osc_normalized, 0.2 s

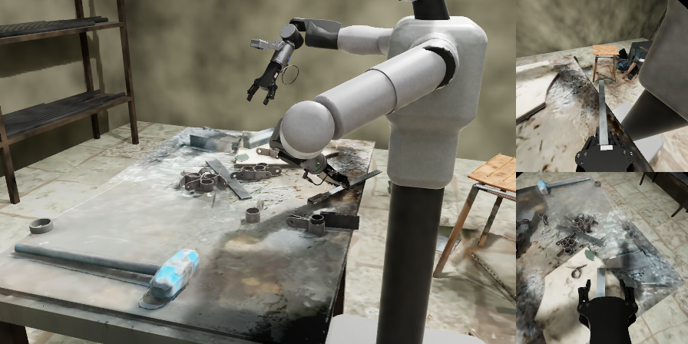R 525 -355 173, 30 58 -75, 89 -46 0, 70. L 188 -29 27, -38 -66 -64, -87 48 2, 20. Camera 37 1234 565, 27 -89 -37, -96 -29 -1

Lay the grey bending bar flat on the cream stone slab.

[0.000, 0.000, 0.000, 0.000, 0.000, 0.000, -1.00, 0.003, -0.001, 0.143, -0.004, -0.003, 0.001, 1.00]
